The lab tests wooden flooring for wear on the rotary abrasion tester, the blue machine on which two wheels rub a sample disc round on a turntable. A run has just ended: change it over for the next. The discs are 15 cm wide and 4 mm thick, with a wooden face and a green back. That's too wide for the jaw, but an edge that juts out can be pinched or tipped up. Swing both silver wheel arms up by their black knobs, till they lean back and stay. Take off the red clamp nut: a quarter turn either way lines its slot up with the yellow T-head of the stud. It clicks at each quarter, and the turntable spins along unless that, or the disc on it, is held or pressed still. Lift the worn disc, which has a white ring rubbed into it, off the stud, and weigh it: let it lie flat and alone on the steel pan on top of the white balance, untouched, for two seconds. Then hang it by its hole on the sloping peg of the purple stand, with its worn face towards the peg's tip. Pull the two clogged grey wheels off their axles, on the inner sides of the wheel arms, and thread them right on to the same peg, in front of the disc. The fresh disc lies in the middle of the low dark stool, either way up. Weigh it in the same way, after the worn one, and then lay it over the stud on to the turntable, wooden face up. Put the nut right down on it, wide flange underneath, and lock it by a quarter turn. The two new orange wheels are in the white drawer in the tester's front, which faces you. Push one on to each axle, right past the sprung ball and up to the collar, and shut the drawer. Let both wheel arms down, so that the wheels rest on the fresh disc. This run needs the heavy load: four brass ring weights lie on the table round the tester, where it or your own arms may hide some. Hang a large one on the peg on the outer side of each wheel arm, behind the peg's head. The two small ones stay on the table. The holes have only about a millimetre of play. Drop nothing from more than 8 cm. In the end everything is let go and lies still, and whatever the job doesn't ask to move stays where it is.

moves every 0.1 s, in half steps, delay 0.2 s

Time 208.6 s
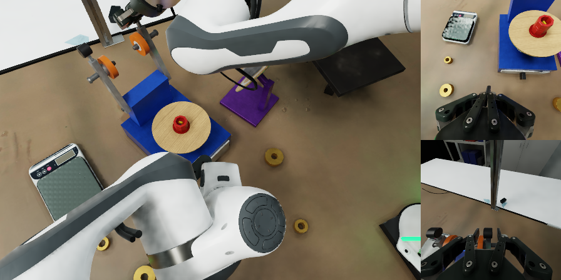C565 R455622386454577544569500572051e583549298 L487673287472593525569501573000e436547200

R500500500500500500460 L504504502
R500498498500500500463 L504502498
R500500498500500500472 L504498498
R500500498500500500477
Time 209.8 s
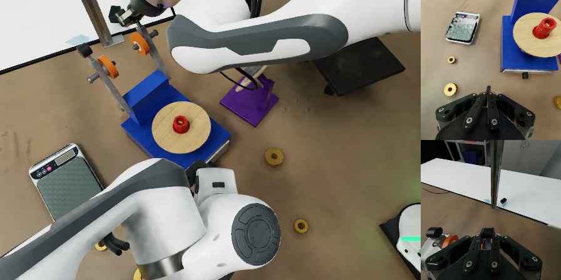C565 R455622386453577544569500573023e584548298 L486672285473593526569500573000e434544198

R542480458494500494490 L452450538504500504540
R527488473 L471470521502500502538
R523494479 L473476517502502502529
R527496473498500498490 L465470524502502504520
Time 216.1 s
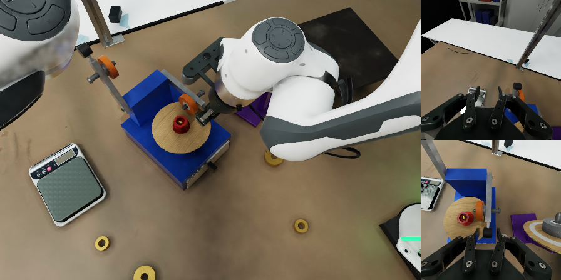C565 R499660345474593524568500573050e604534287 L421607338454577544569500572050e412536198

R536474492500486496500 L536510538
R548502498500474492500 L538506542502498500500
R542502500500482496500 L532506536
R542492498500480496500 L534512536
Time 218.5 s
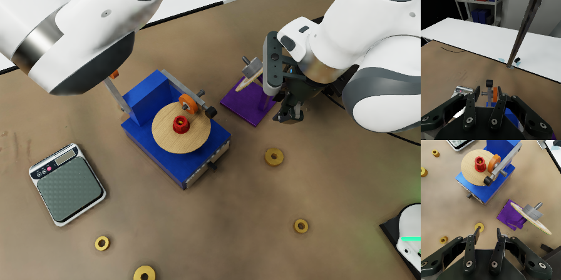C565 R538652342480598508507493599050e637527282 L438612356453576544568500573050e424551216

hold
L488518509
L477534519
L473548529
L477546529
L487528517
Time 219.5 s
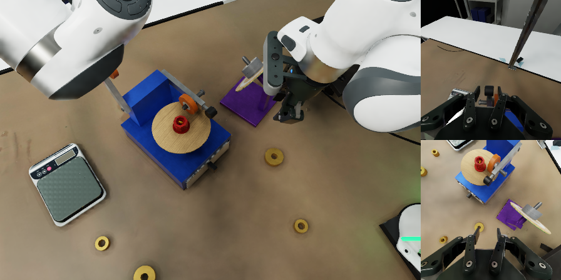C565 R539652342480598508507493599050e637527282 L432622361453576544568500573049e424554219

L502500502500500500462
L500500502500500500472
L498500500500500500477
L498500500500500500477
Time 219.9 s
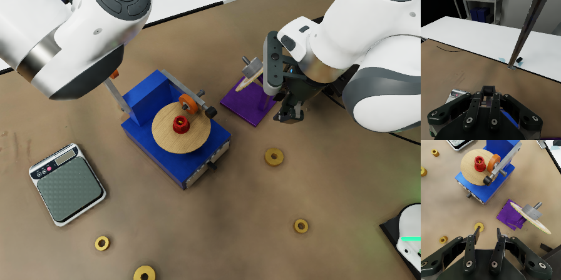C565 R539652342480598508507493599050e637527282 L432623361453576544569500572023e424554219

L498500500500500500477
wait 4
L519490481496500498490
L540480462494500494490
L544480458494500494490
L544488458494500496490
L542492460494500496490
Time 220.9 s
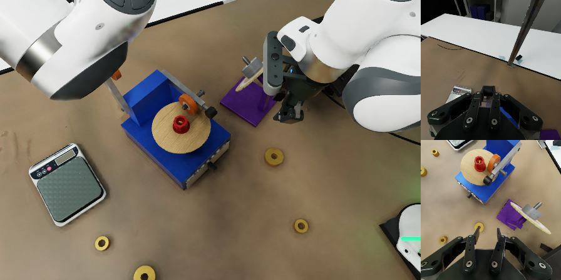C565 R539652342480598508507493599050e637527282 L437620357455579543569500573023e424552217

L542494460494500496490
L544500458496500496490
L546506458496500494490
L542506462494500494490
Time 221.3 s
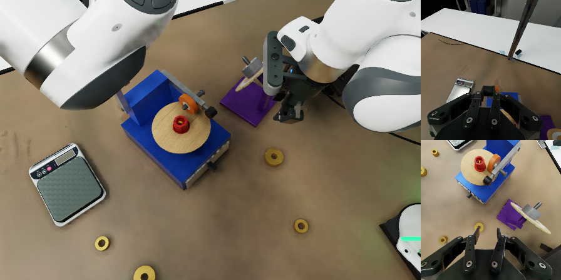C565 R539652342480598508507493599050e637527282 L445619349457581540569501573023e425549213

L544514460494500494490
L544518460494500494490
L542520462496500494490
L540526464496500494490
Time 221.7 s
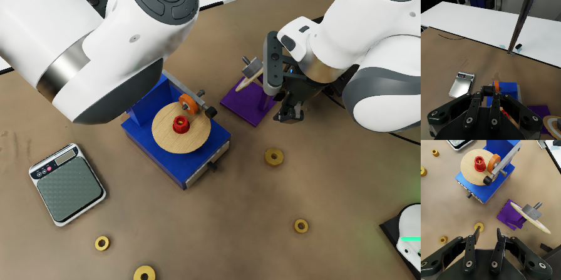C565 R539652342480598508507493599050e637527282 L453620341460584537569501573023e425547211

L540532464494500494490
L538530466494500494490
L533536469496500496490
L536544468494500494490
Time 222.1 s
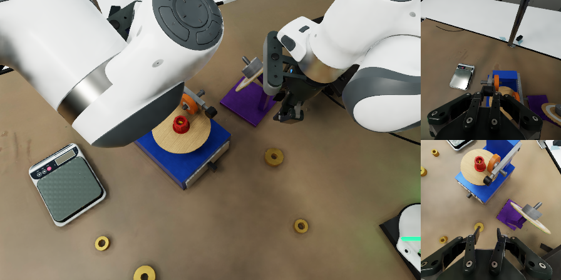C565 R539652342480598508507493599050e637527282 L462625333464587534569501573023e426546208

L531540471496500494490
L527544477496500494490
L525550477496500494490
L523548479496500494490
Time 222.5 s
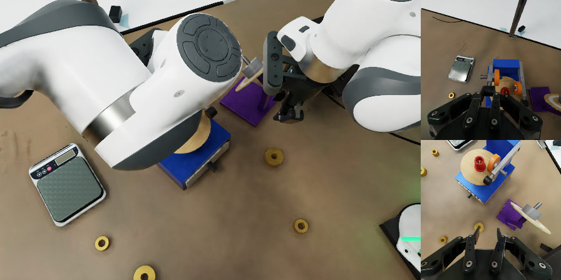C565 R539652342480598508507493599050e637527282 L468633326467589531569501572023e427546208

L519552483496500496490
L517552487494500494490
L515552487494500494490
L508548492496500496490
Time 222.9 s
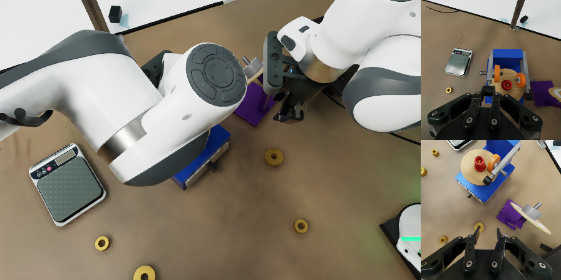C565 R539652342480598508507493599050e637527282 L473643322470591528569500572023e428547208

L504536496496500498490
L504536498
L502532498498500498490
L502522500498500498490
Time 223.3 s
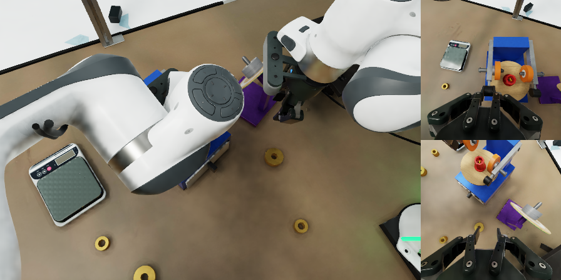C565 R539652342480598508507493599050e637527282 L475653320473593525569500572023e430549210

L500514500
L500512502
L500514502
L500516502
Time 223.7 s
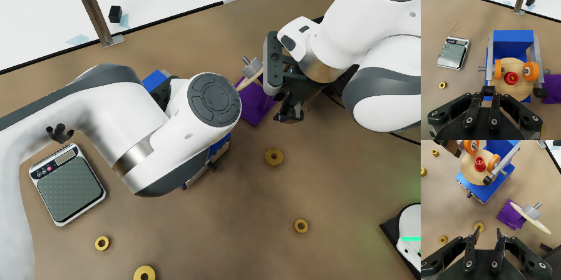C565 R539652342480598508507493599050e637527282 L476657319474593524569501572023e430551211

L500514502
L500510502
L498510502
L498508502
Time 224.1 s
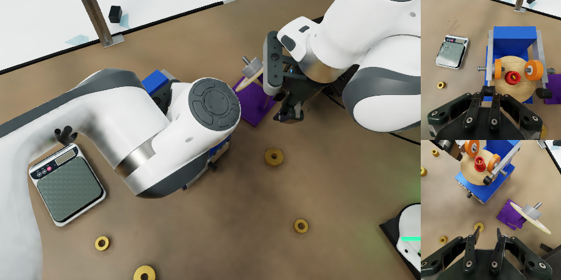C565 R539652342480598508507493599050e637527282 L476660319474593524569501572023e431552212

L498504502
hold
hold
R500514492503490488524 L498500502500500500527
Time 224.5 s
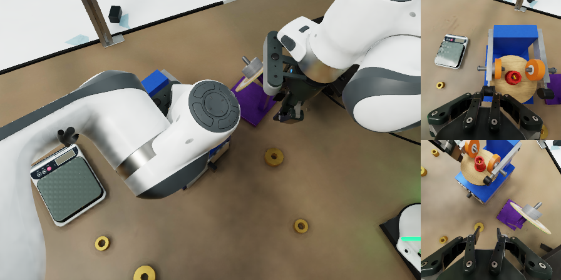C565 R539652342480598508507493599050e636527282 L476661319474593524569501572023e431552212

R503530484505482474524 L498500502500500500527
R499534482505482470522 L506472492500500498527
R499528488505484474512 L521444481500500498519
R502516494503488484500 L521444477498500498510
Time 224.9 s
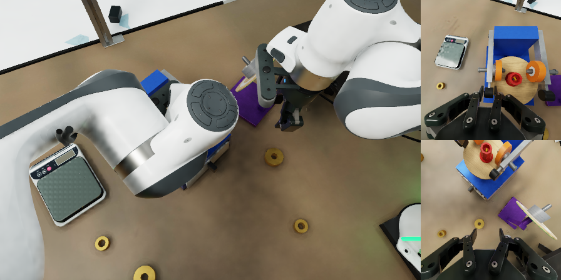C565 R539656339491599509497490599066e632527283 L475660320474593524569501573036e430551212

R502520490505488482500 L502488458486504493525
R505528484505482474500 L489528443477508483524
R501522488503490482500 L490522457485506485521
R496518494503492484500 L492512460487506487512
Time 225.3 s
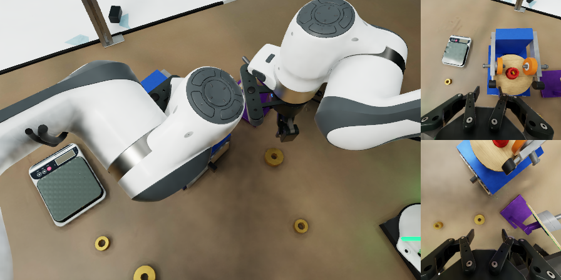C565 R540661337505599512484489598074e624528284 L476654313477595519570502571057e428547208

R506518494505486480500 L497522442481510487500
R501522486505488480500 L492528448481508485500
R495522486503488482500 L486520455483506483500
R506520492503484478500 L491524444477508483500
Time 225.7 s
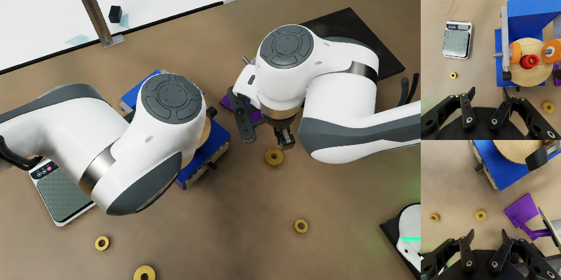C565 R540666335518597517474489596074e615530284 L473658303487599508574504567074e422543207

R502518492503488482500 L492522448481508485500
R499522488505488482500 L490520453483508485500
R502522490505484478500 L493522442479510483500
R501520488503488482500 L492522448481506485500
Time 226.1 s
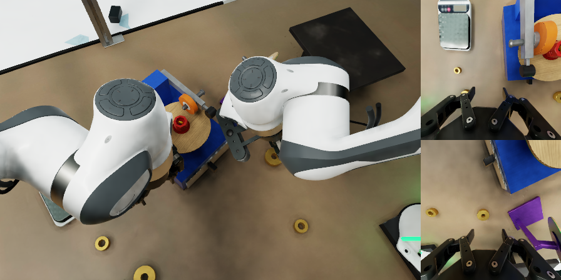C565 R540671332529593521463491592074e606532285 L469663294497600495578506562074e417541206

R497522488503488482500 L488520453483506485500
R504520492503486478500 L493522444479510483500
R503520488505488480500 L492522448481508485500
R497522486505488482500 L490520455483506483500
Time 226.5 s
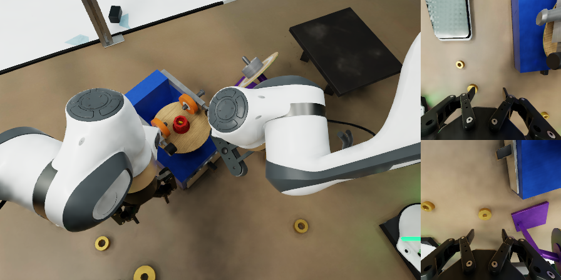C565 R541676330540587528452494588074e598536284 L466668282506598480582506557074e414540205

R502520492503486478500 L492520446479508483500
R502520490503488482500 L492520450483506485500
R496510494502496492500 L492520458485506485500
L496520454483508485500
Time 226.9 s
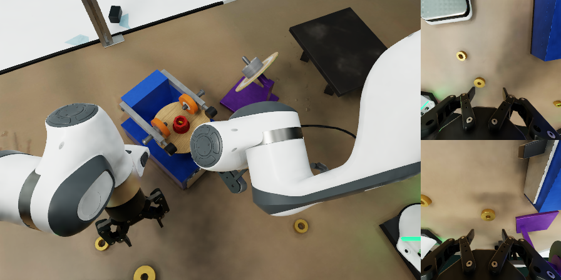C565 R542681328549580535443499582074e590540283 L463674271515593466586505552074e411540207

R502492502 L492522454481506485500
L497512480490504490500
L503504480492504492500
L503504476492504494500
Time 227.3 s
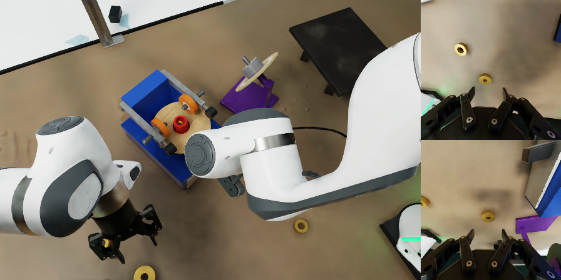C565 R541681328550578536442500582074e588542283 L460678263521586454588503547074e409541209

L499510474490502492500
L499510484492502492500
L503504486494502494500
L505502488494502496500
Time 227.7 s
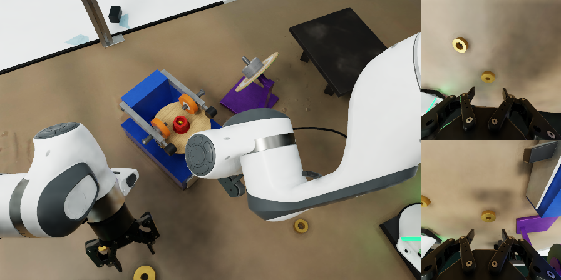C565 R541681327551578536442500582074e588542283 L459680258524583449589502545074e409542210

L505502488494502496500
L503506488494502494500
L502504490496502494500
L504502494
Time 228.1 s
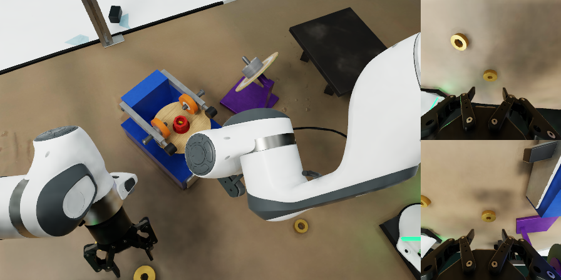C565 R541681327551579536442500582074e588542283 L458681255525580446590501543074e408542211

L506498498
L508498500
L508498500
L506498500
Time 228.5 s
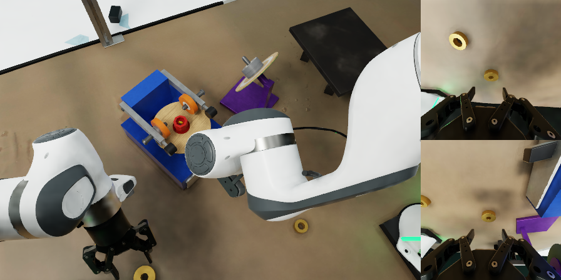C565 R541681327551579536442500582074e588542283 L457682254526579444590501543074e408543212

L506498500
L504498500
hold
hold
hold
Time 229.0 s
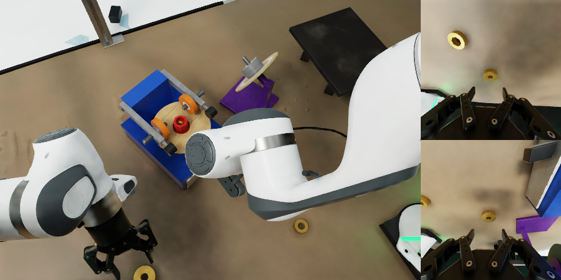C565 R541681327551579536442500582074e588542283 L458681254526579444590500543074e408543212

hold
R508524504 L504522494
R514544507 L507544486
R510540508 L505540488
R504532508 L504530492
R502524506 L502522494
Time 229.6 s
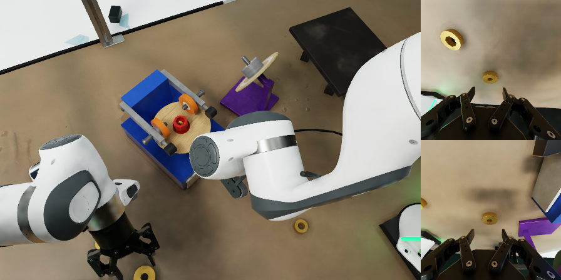C565 R544686328551579535443501582074e586543284 L459687252526579444590500543074e408544214

R508532508 L504530490
R506528508 L504528492
R502518508 L504518498
R500514504 L502514498
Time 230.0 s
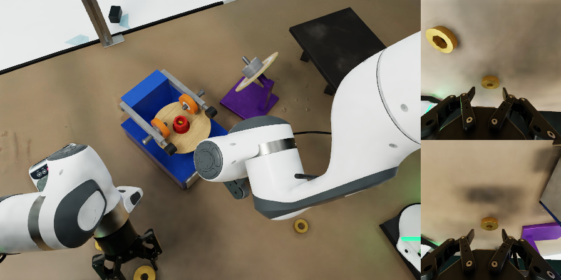C565 R545692329551579535443501582074e583545285 L459692251526579444590500543074e409547217

R502518504 L502518496
R502518506 L502516498
R500516506 L502514498
R500514506 L502514498
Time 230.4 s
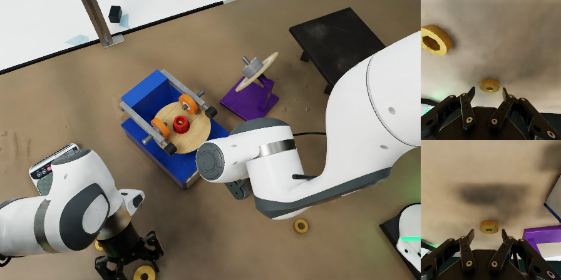C565 R546695329551579535443501582074e582547285 L460695250526579444590500543074e410548218

R500512504 L502512498
R500508504500498500460 L502506498500500500460
R498504504500498500460 L502502500500500500460
R498502504500500502460 L500500500500500500460
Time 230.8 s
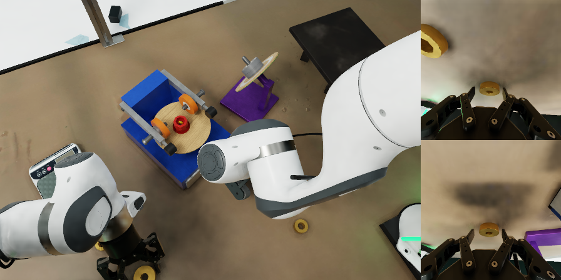C565 R546697329551579535442501582073e581548286 L460697249526579444590500543073e410549219

R498502504500500502460 L500500500500500500460
R500502502500500500460 L500502500500500500460
R500502502500500500460 L500500500500500500460
R500502502502500500460 L500500500500500500460
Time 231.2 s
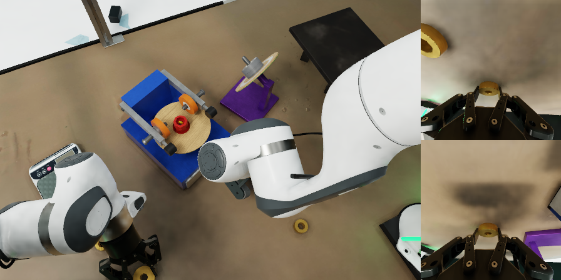C565 R546697330550579535442501582053e581548286 L460697249526579444590500543053e410549219

hold
hold
hold
hold
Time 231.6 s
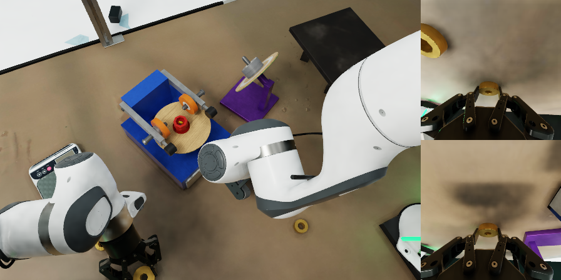C565 R546697330550579536442500582053e581547286 L460697249526579444590500543053e410549219

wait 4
R498464500 L500464500
R498428500 L500426502
R490398510492500506490 L497414512508502498490
R481400515486502509490 L493434522514506497490
R477426529481502511490 L491474526518508495490
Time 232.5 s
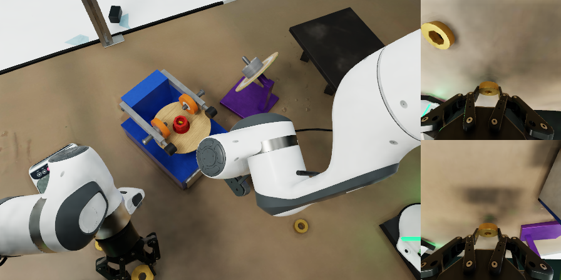C565 R545688331549579535442500582053e585544285 L461688251527579445591499542053e409545215

R473440531481502511490 L493488532520508493490
R467446527479502515490 L494490534520508493490
R479462515488500509490 L495490518512506495490
R481462515488500507490 L497490520512506495490
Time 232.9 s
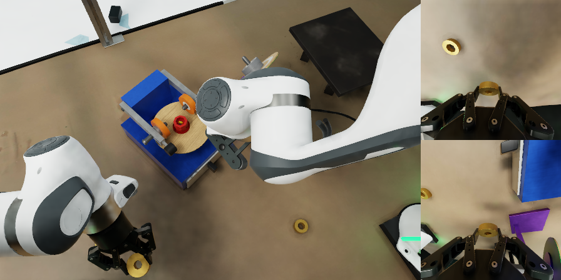C565 R539674337542588524443505582053e595538287 L459681257527585455593489536053e408540208

R475456515484502509490 L497490528518506493490
R465436530479504515490 L496486536522506493490
R485454521488502507490 L497490516512504497490
R482464509488500507490 L497492518512506495490
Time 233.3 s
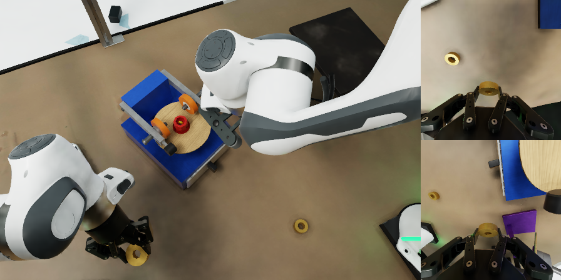C565 R533665342535593514444509582053e599536289 L459680263529589464594481530053e407538205

R469460513483500511490 L497490530516508493490
R462436534479502517490 L494486538522508491490
R485456521488502507490 L497490518512504495490
R482464509488500507490 L499492518512504495490
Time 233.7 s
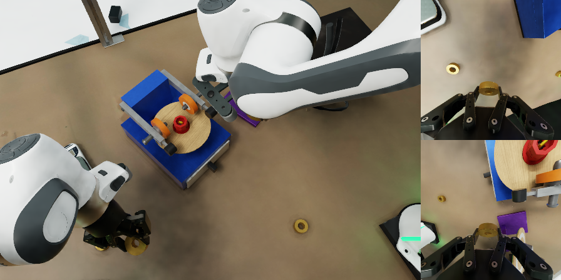C565 R528657347527596503444513582053e601535291 L458678269531591473594474522053e406537203

R469456511483500511490 L497490528518508495490
R462436532479502517490 L494484538522508493490
R483456521486500507490 L497490516512504495490
R478466509488500507490 L499490520512504495490
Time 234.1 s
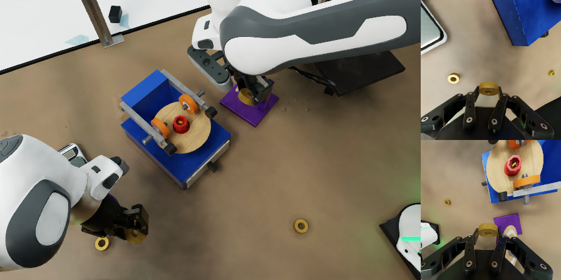C565 R523648352518598493444516581053e601536293 L457676274534592482594468514053e405536201

R467458515483500511490 L497488530518508493490
R462434532479502517490 L494486538522508491490
R483454521486500509490 L497492518512504495490
R477464511488500507490 L499492520512504495490
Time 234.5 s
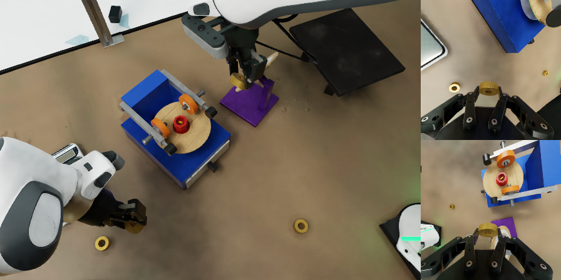C565 R517640357510598482443520580053e600538297 L456674280538592492593463505053e404535200

R467456513483500511490 L501486530518508493490
R463434530477502517490 L494484540522508491490
R466444532473502519490 L494484542526510491490
R459462522471500521490 L496480550531512489490
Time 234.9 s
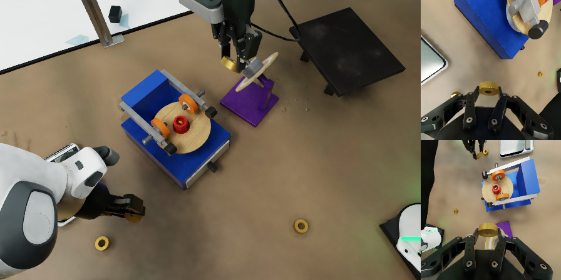C565 R512631362502596472442524578053e597541303 L456672286542591501591458495053e403535199

R457494514471502523490 L496480554533514487490
R466512508469502523490 L496480554533514485490
R478538497473502521490 L496482552531510487490
R480552489475500519490 L498484544527510489490
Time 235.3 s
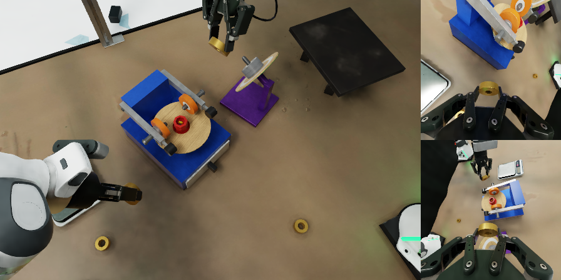C565 R504628367487587453440531574053e593549313 L454668296549586516586455477053e402535200

R485546485481500517490 L500486536520508491490
R487544487483502515490 L498486536518508491490
R489546487483502517490 L496486536520508491490
R489556485479502517490 L498484538522508491490
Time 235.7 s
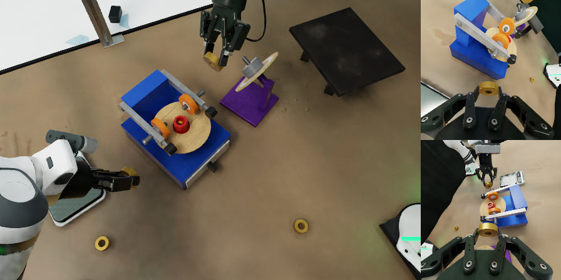C565 R501640366476576440437535569052e592555321 L453666304557578526581454463053e399536203

R490534492487502511490 L499490524514504495490
R488526493489500512490 L503490520512504495490
R487520487487500511490 L507488522514508495490
R491538488483500511490 L505486526516506493490
